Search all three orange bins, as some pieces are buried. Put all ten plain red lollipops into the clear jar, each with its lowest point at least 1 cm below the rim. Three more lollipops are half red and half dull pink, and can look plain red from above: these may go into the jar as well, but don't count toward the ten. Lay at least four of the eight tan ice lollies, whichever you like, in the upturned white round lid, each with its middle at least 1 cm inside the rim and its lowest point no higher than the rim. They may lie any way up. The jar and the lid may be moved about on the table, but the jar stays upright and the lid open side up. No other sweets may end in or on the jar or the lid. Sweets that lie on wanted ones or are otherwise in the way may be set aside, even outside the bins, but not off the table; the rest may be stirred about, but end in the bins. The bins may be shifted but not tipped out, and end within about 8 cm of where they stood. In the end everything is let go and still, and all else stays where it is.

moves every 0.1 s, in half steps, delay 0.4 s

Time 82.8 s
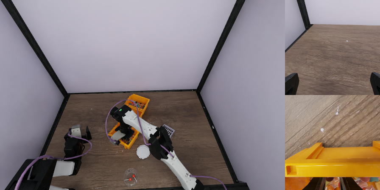C549 R474709335493597477419508558016 L403694349473522594596505526088

R502506502
R502506502
R502506502
R502506502
R502506502
R502518500
R502530500
R502536502
R498528504
R496526508506502500500
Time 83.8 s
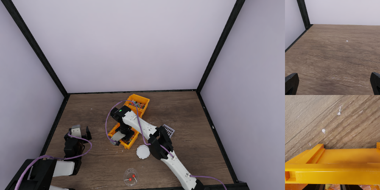C549 R474710334494597476419509558016 L403694349473522594596505526088

R500532506504502496500
R504540504502502492505
R504548504502500492505
R502548504502500492500
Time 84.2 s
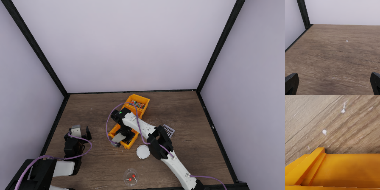C549 R475715334496597475419512558016 L403694349473522594596505526088

R502548506502500494500
R502548506502500494500
R502548506502500494500
R502548506502500494500
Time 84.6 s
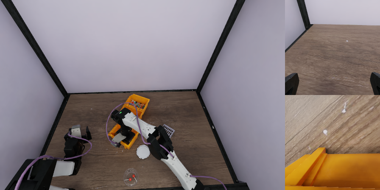C549 R476715333496597475420512558020 L403694349473522594596505526088

R502548506502500494500
R502548506502500494500
R502548506502500494500
R502548506502500494495
R500548506502500494495
R502548504502500492494
R504546504500500492494
R504546502500500492495
R506546502500500492495
R506546500501500490495
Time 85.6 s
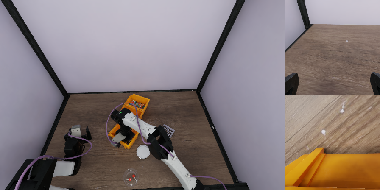C549 R475715334496597475420511558015 L403694349473522594596505526088

R508546500499500490495
R510546499499500490495
R510546499499500490500
R510546499499500490500
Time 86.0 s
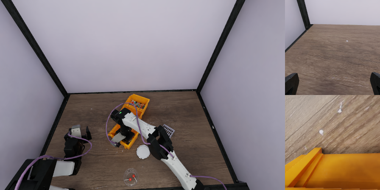C549 R474715334494597477419509558005 L403694349473522594596505526088

R512546499499500490500
R512546497499500490500
R512546497499500488507
R514546497497500488500
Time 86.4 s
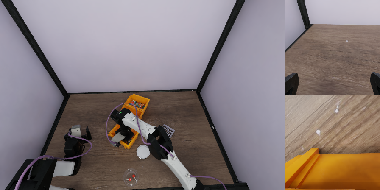C549 R474715335494597477419509558000 L403694349473522594596505526088

R514546497497500488500
R512546497499500488500
R510546499499500490500
R512546499499500490500
R512546499499500490500
R512546497499500490500
R510538497499500490500
R510530497498500492500
R506520498498500494521
R502510500500500498521
R500504502500500500516
R494498508
R498482506502500504500
R500466506
R504436508506500508500
R505410510509500511500
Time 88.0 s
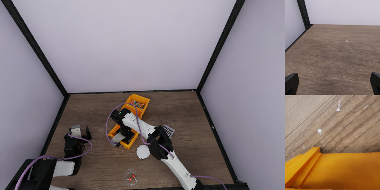C549 R475715335495597477419510558020 L403694349473522594596505526088

R507382514513500519500
R509352523521500525500
R506338530524500531500
R506344532526500533500
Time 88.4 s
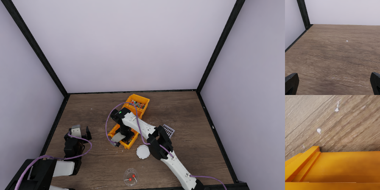C549 R474714335495597477419510558020 L403694349473522594596505526088

R509380525518500529500
R509418517513502523500
R519446517502510530506
R531464518496518538505
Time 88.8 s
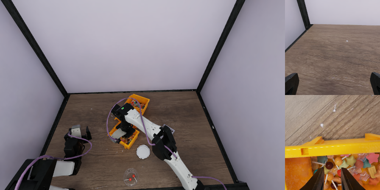C549 R475698338486598486420497560020 L403694349473522594596505526088

R541464528493528552500
R538452542496536564500
R518444543502532564500
R500446536505526558500
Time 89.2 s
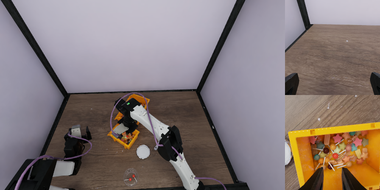C549 R480693338479597486423493563025 L403694349473522594596505526088

R480452527508514544500
R473460515506506532500
R475462509505502522500
R482464503505500518500
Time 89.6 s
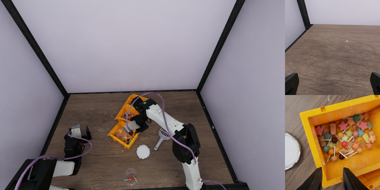C549 R490691343458590488438482577025 L403694349473522594596505526088

R486468501503500514500
R488468501505500514500
R488468501505500512500
R488468501505500512500
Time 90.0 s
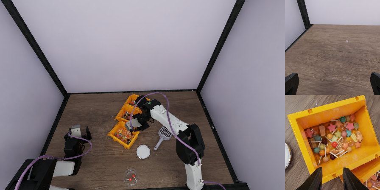C549 R488690345451587490442477578025 L403694349473522594596505526088

R488468501503500512500
R490468501503502512500
R490468501503502512500
R490468501505500512500
R490468501505500512500
R490468501505500512500
R490468501505500512500
R490468501505500512500
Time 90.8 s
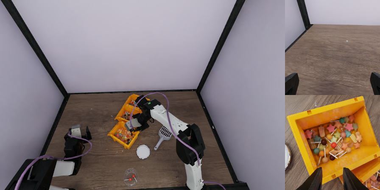C549 R488690345451587490442476578025 L403694349473522594596505526088

R490468501505500512500
R490470501505500512500
R492476500503500510500
R496486500
hold
R502504500
R502506500
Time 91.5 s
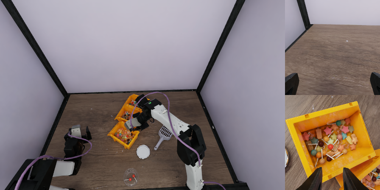C549 R486686345447584492443472577025 L403694349473522594596505526088

R498508500500494494500
R492512500501488488500
R480518501505472474495
R472528506508460460495
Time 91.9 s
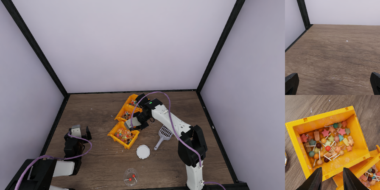C549 R486686345446584492443471577025 L403694349473522594596505526088

R472546500509452450494
R489558489505454446494
R513566479497466450494
R525564477492476458494
R529578474488486463494
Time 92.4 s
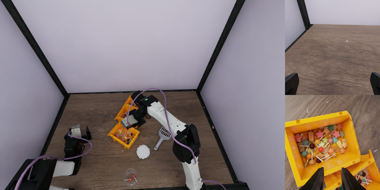C549 R478683348453588491432470567020 L403694349473522594596505526088

R523588473486490467500
R513596475484492469500
R510604470482492469500
R511596475484494471500
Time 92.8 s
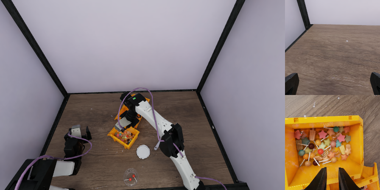C549 R476689346468594486420482558011 L403694349473522594596505526088

R513574483489496475500
R515544491495498482500
R516530493497498486500
R516528495497498486500
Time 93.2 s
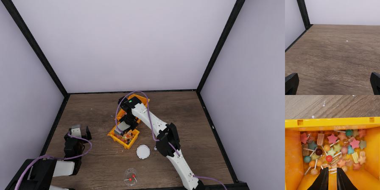C549 R476701343477595478418493556009 L403694349473522594596505526088

R516530495497498486500
R516530495497498486500
R516528495495498486500
R516530495495498486500
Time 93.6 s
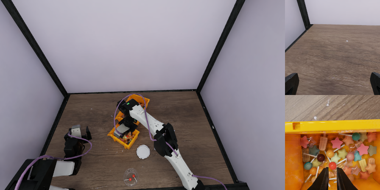C549 R476702342478595477417495556009 L403694349473522594596505526088

R516528495497498486500
R514528495497498486500
R516528495497498486500
R514526495497498486500
R507534478495498486500
R500540468493496484500
R498542464493496484500
R496542464493496484500
R500544468493498484500
R503542474495500484500
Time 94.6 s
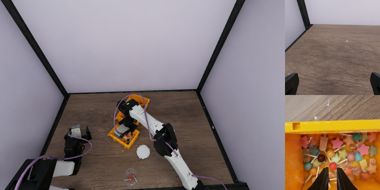C549 R475703341480595476417496556009 L403694349473522594596505526088

R505542476495500486500
R507540478495500486500
R507534484497500488500
R507532490499500490500
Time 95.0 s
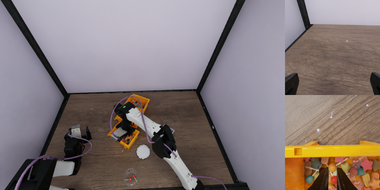C549 R473704336481595474416498554009 L403694349473522594596505526088

R510536493499498490500
R512536495499498490500
R510528497499498490500
R508522496501498490500
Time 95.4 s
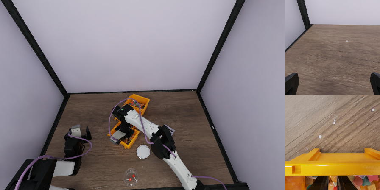C549 R472707334483595473416501555009 L403694349473522594596505526088

R510520497499498490500
R510520497499498490500
R510520497499498490500
R510520497499498490500
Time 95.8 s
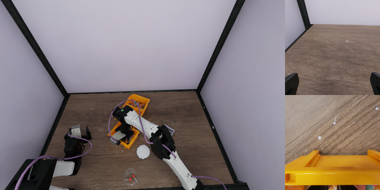C549 R472709334484595472416502555009 L403694349473522594596505526088

R510520497501498490500
R510518497499498490500
R510516497498498492500
R510514497498500494500
R510512499498500494500
R510512499498500494500
R510512499498500494500
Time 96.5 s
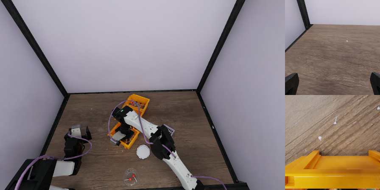C549 R472710333485595473416502554009 L403694349473522594596505526088

R510512499498500494500
R510512499498500494500
R508512498498500494500
R508510496
R506508496
R504504498
R504502498
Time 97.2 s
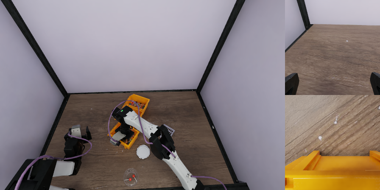C549 R472710333486595473416503554009 L403694349473522594596505526088

R504502498
R504512498
R504522498
R504528498
R502530498
R500526502
R498524504
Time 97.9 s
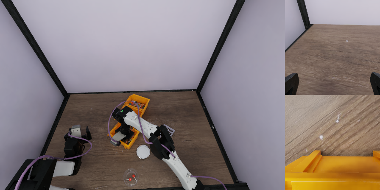C549 R473712333487595472416504554009 L403694349473522594596505526088

R500520502
R500516502
R500514502
R500514502
